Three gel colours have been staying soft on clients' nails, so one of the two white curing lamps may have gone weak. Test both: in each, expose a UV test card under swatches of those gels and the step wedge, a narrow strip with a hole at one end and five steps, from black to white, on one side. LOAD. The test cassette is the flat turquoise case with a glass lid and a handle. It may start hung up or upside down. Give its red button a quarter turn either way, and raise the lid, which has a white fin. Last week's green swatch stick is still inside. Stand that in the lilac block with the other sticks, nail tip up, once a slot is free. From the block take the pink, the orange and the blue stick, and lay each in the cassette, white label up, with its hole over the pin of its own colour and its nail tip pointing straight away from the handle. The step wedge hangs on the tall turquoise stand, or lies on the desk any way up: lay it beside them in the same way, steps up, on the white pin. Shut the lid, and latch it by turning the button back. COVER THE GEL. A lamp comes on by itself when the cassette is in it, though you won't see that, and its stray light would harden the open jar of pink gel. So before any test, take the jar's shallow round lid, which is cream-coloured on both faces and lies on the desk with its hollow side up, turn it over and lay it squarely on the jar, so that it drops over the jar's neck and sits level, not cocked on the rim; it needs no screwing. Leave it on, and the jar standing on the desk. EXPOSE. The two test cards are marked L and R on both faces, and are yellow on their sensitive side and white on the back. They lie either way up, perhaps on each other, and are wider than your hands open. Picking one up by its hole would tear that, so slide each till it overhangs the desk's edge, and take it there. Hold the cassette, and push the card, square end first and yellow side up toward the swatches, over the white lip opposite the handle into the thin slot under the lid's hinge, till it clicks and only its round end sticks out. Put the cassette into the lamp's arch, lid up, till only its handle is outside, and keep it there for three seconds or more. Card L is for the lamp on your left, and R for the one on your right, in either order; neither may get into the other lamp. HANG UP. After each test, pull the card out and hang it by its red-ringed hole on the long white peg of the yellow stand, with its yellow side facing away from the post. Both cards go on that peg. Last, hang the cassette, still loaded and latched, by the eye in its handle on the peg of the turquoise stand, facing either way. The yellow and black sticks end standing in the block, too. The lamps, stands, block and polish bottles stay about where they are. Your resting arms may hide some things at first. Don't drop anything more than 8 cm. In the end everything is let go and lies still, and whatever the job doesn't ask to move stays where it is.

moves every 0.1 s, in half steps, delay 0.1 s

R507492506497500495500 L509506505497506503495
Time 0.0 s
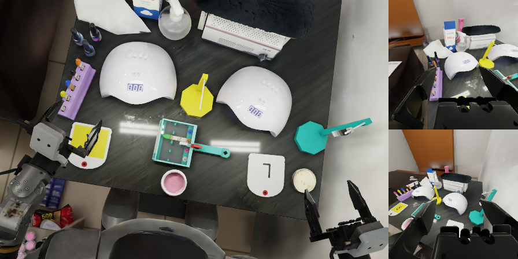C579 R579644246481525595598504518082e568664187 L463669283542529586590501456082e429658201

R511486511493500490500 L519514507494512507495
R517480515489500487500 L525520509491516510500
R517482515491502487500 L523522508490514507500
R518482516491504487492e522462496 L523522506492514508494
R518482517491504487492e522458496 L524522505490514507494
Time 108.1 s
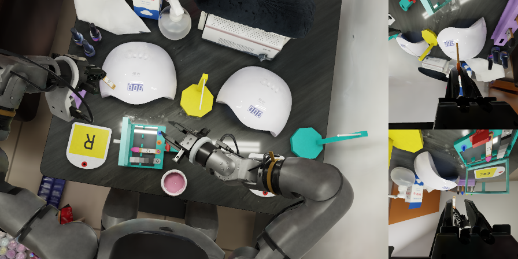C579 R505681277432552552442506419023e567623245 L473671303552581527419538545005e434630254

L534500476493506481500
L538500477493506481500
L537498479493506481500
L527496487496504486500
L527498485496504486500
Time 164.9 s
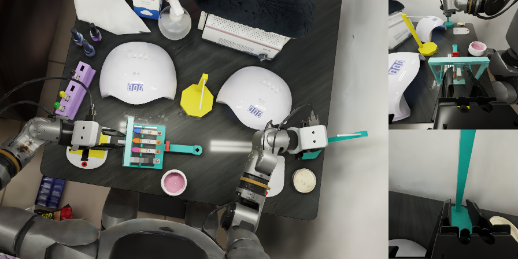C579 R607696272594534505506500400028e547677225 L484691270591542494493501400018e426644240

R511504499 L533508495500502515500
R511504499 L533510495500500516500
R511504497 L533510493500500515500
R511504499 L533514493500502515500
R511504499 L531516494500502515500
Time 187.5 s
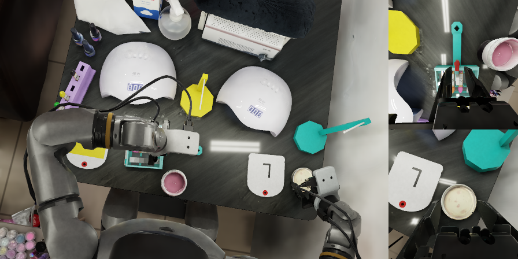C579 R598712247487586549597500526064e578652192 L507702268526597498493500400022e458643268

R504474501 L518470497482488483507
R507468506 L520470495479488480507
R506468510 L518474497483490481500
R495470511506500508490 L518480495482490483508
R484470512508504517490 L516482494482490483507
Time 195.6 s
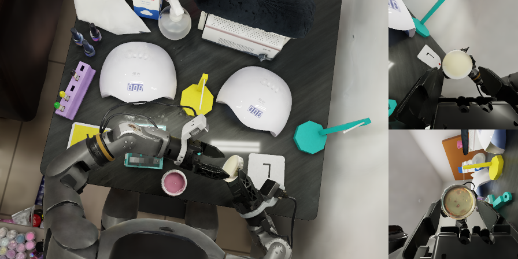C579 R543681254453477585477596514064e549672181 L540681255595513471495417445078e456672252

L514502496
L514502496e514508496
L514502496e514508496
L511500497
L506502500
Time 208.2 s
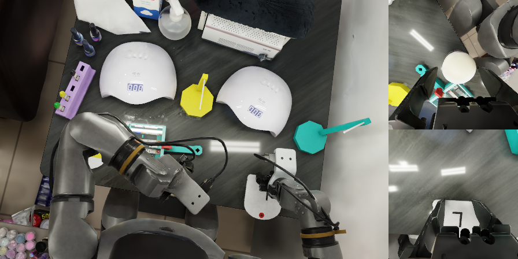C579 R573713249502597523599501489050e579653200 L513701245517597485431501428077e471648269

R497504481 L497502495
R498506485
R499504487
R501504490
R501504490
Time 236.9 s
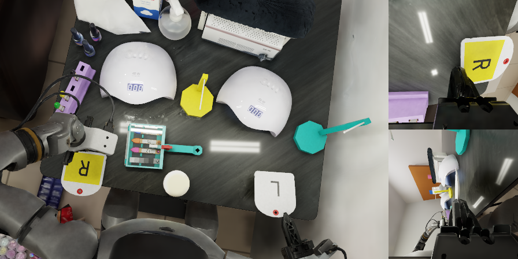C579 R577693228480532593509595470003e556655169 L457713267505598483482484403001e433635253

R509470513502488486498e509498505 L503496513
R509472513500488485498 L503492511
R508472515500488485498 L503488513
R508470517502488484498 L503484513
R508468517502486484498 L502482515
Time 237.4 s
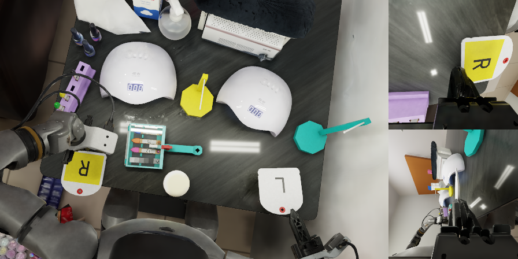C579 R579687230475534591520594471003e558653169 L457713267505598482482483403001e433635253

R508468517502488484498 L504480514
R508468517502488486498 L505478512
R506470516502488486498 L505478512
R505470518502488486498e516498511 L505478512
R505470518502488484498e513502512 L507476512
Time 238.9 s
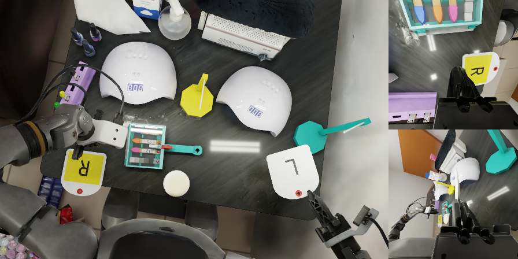C579 R582670242464542583555582483003e570647176 L466706269514597481483483403003e434633254

R502478521505492489498 L542482522504494487500
R502478521505492489498 L542482520504494487500
R502478521505492489498 L542482522504494487500
R504482516505496491498 L534484518503494488500
R503482518505496489498 L534484520503494488500
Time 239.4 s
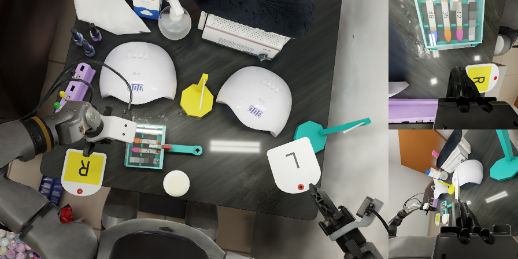C579 R582667246461544581562578488003e572645178 L473705271521596481485484402003e436633256

R502478521506494487498 L536482518504494487500
R499476527506490487498 L541482518504492487500
R501476527506492487498 L541482518504492487500
R501478527506492487498 L543482518502492486500e505512505
R501478527506492487498 L543480518502494484500e505512505
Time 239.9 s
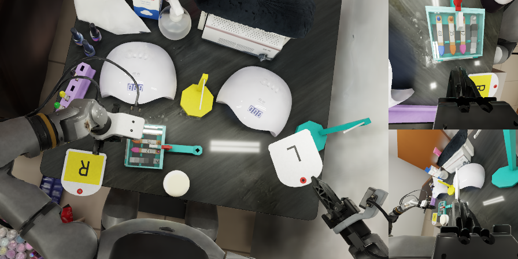C579 R581663250460546580569572493003e575643181 L479704272528594482488485402003e437634258

R500482521505494489498 L536480520506494487500
R500484521507496490498 L536476520506494487505
R499482525507494490498 L539480517504492485505
R495478532508492488498 L543478516502492484500
R497480532508492488498e511504526 L543478516501492482500
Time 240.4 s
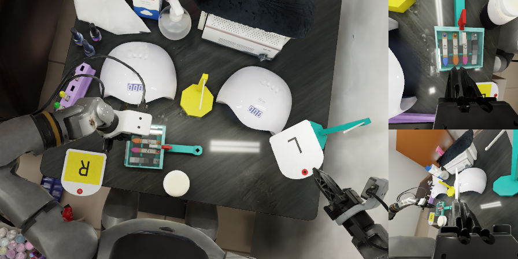C579 R581660254460547579574567498003e577642184 L486702273536592482490485402006e438636259

R498480531508494488498e511506526 L543478518501492482500
R498484529506494487498 L543478518503492482500
R501490519503496488498 L537478517504494485500
R500488523505496489498 L536478514504494485500
R496484528510496488498 L536478514502494484500
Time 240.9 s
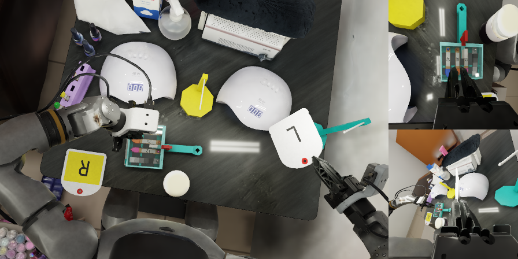C579 R579658260459547578579562505003e579642188 L492701274545588483493484401006e440638260

R493482533510494486498 L539478515501494482500
R492480535511492489498 L541476516501492482500
R492480535511492489498 L541476516503492482500
R495482534511494489498e507508527 L541474516503492482500
R497486524509496490498e504510522 L531476515502494484500
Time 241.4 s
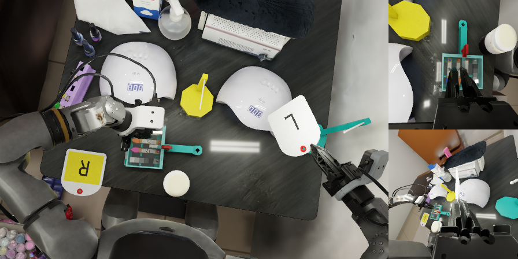C579 R578655265458545579582556512003e580641192 L497700274552584484496483402006e441639261

R495490524508498492498 L530476512502492484500
R493494525510498493498 L532476513502492484500
R488486534517498492498 L536476512501492482500
R488484536517498492498 L538474513501492482500
R488484536516498494498 L536474514501492482500
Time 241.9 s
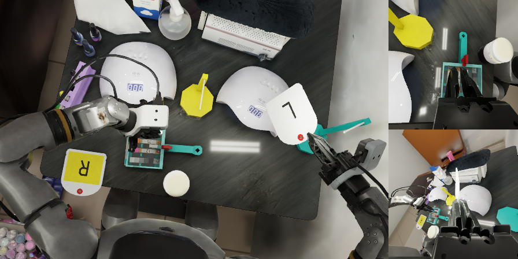C579 R575653272458541581585550518003e581644196 L503699274560579485500481402006e441641261

R488484534516498494498 L536474514503492482500
R493486525514498496498 L529476514502494484500
R491488525515500498498 L532474513503492482505
R488488528520502503498 L534472514502490480505
R483486533524502505498 L539470511500488477500
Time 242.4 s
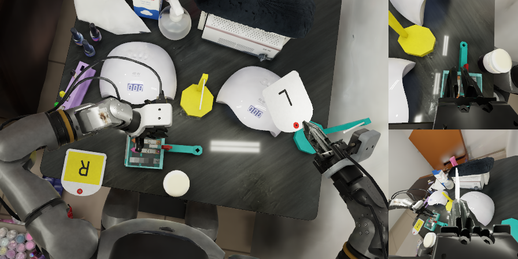C579 R573653276458536583585547523003e581646198 L507698275566574487502480402008e442643261

R482484534524502505498 L540468511498490477500
R486486527518502501498 L534470512500492479500
R485488525519504507498e489538518 L534468514500488477500e499520496
R480488526520506512498e483546518 L537466515499486475500
R477486529522506517498 L544460514500484471500
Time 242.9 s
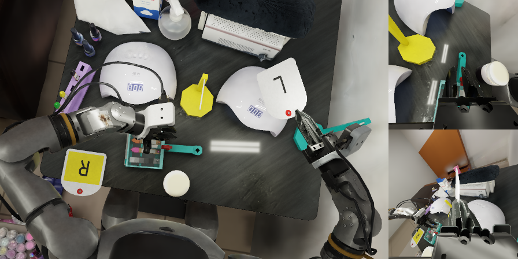C579 R569652283458520588582551527003e579654200 L513697274576564489508475404011e442647260

R484486520517504507498 L534462514502490478500
R484488520516506511498 L532462513501486475500
R480488521518508517498 L535460510498484470500
R478488521519506520498 L535460510496484470500
R476484520519506522498 L534454512497482468500
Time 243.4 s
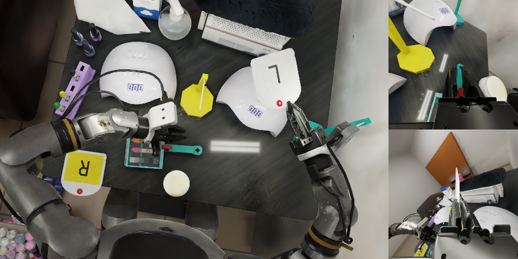C579 R565652287461505592575560529003e574663203 L519694274586552496513470406011e441652258

R473486522520508526498 L534452512495480465500
R476486518517506521498 L528456510498484470500
R474484518514506523498 L525450513496482470506
R472484517515508527498 L525448513495478465506
R473484513512506522498 L521454512497484472500
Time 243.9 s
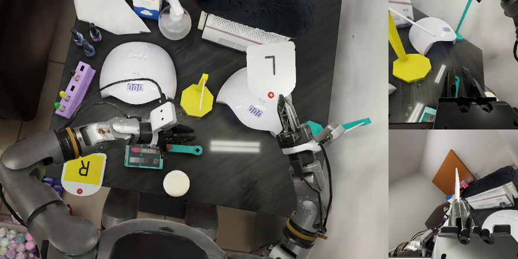C579 R561653290469489594563572529003e566671204 L524690274594535505519461410014e441657256

R473484513514506523498 L519450514498482470500
R469486514515506527498 L517446513495478467500
R474486511513504520498 L514454510495484474500
R473482509511504520498 L510450515497482472500
R468482510511504526498 L510448515494480469500
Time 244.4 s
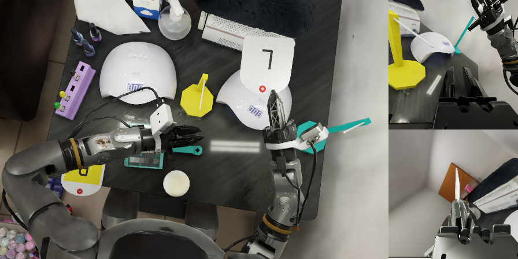C579 R558653292479478595549581530003e557677206 L527685274597520515523452415016e441661253

R471484508510504524498 L509452513495482474500
R471484508511504522498 L506448516495482474500
R469484508511504526498 L505448518494480471500
R469486506510502524498 L504452516495482474500
R470484504508504523498 L503450518495482474505
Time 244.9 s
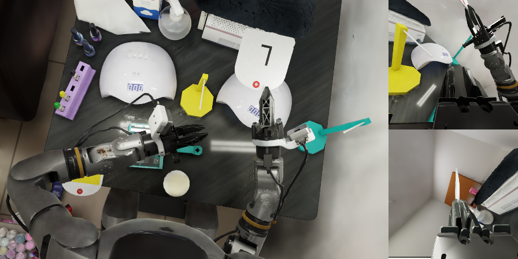C579 R554653294491469595531590532003e547681207 L528679275596504528525442423016e441666249

R474484503507500512498e473504507 L500460515499488481505e506516487
R479482502507498504498e493502504 L501468511501494488500e505512491
R474482503507498510498 L500464515500490485500
R476482504507500510498e489502503 L502468509499492487500e505506497
R478482504507498506498e499500502 L502472507501494490500e504504501
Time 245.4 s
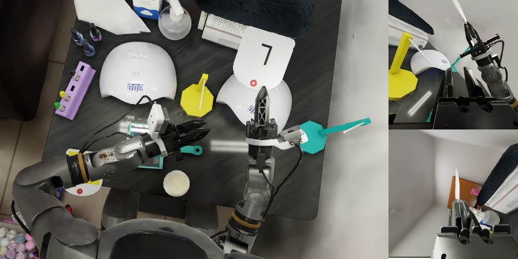C579 R553653294499467595522592532003e542681207 L529675277593496536525435428020e443669246

R477482502507498504498 L499472510501494490500
R479482502507496506498e499500502 L500476506503496490500e504502501
R479482502507496504498e506500502 L501476504502498492500e502502501
R474480503508498508498 L500468508500492485500
R477482502507498510498e493500504 L502470509497494487500e507508498
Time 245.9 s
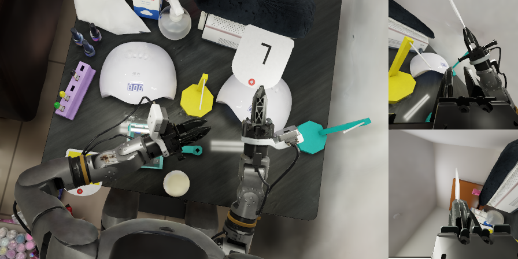C579 R552653294502467594518593532003e542682207 L529673278592492539525434429020e443670246

R479482500507498506498e501500502 L500472508501494490500e504502501
R473480501507498510498 L499468512498490485500
R477480502507498510498e495500505 L500468508500492485500e508506500
R479480502507496506498e503500505 L500476506501496490500e504502501
R477480502507496506498 L500474506499494489500
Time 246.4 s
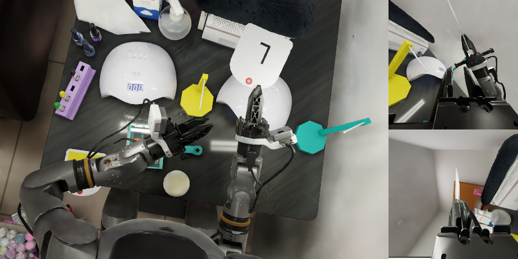C579 R551653294507466594511594533003e540682206 L529670279589487544523430432020e445673244

R477480500509498507498 L502464509495490482500
R479480500507496504498 L503454513492486475500
R479480500506496500498 L500450515491484475500
R481480501507496498498 L500450516491484475500
R481480501507496498498 L500450516491486473500
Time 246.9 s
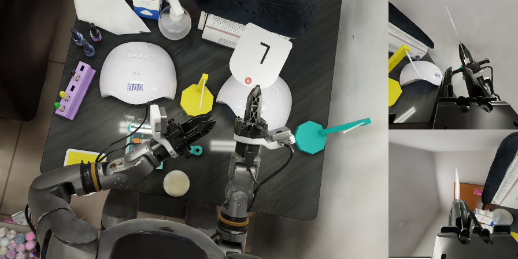C579 R550653294509467594507594533003e540682206 L530665280583480552520423439020e448675243

R481480501507494498498 L500452516489486472500
R485480500506496500498 L499464512493490481500
R490486499 L497468512494492484500
R496494501 L499464510493492481500
L501460511491490479500
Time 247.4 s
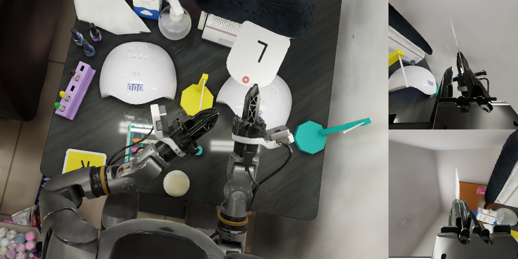C579 R548651294507464593508593535003e540682207 L531659283575473560513417446020e453678242

L499462510491490479500
L496472507496494486500
L496474507497496487500
L498472506496496486500
L500470506494494484500
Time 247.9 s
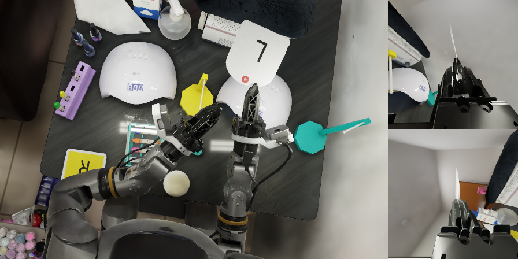C579 R548651295507464593508593536003e540682207 L532656284570470565508413452020e457680241

L500472506494494486500
L498472506497496487500
L498474506499496489500
L498474506499496489500
L499476504498498491500
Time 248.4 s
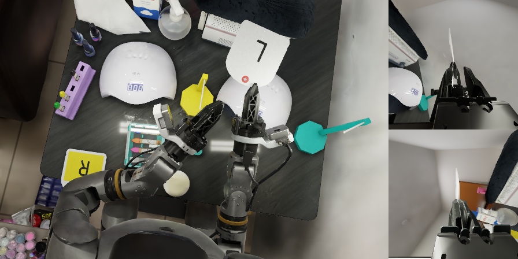C579 R548651295507464593508593536003e540682207 L532652286564469570502409458020e462681241

L499476504500498492500
L499476502498498491500
L499474502499498489500
L499474502499496489500
L499472504499496487500
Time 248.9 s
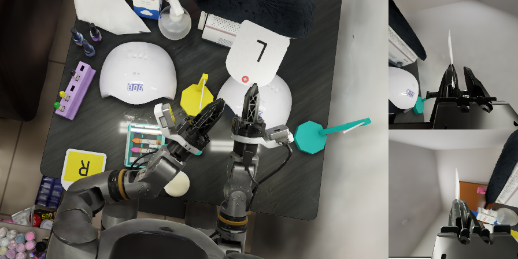C579 R548651295507464593508593536003e540682207 L533651286562469572498408461020e464681241

L499472504499496489500
L497474503499496489500
L498474501499498489500
L498474501501498490500
L498478499502498494500
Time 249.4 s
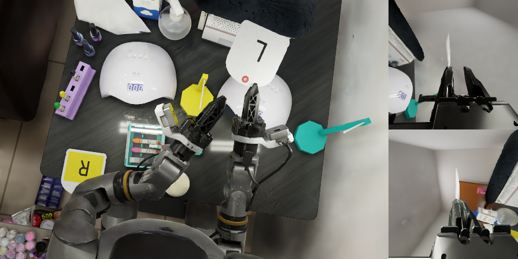C579 R548651295507464593508593536003e540682207 L533649287558468575494407465020e467682240

L498482499
L499482498505500497500
L499482498505500495500
L499482498505500495500
L499484498
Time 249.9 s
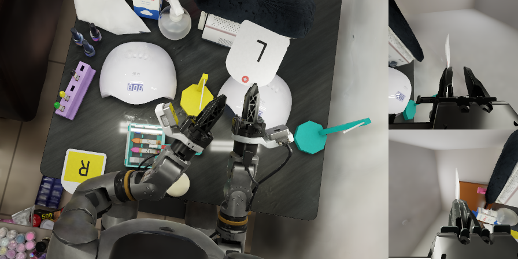C579 R548651295507464593508593536003e540682207 L533648288558468575493407465020e468682241

L499490498
L499494498
hold
hold
hold
